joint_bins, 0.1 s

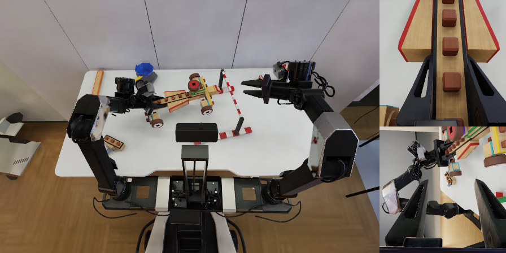R joints 1 90 -70 19 59 47, 311 -179 261, 37 86 -34, -2 -36 -93, 49. L joints -8 108 -50 -11 -54 44, 355 150 100, 31 -85 -44, -95 -31 -7, 31. Camera -173 1 859, 47 3 -88, 3 -100 -2

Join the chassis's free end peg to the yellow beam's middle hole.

124 140 121 132 133 116 128 121 132 142 105 133 121 0
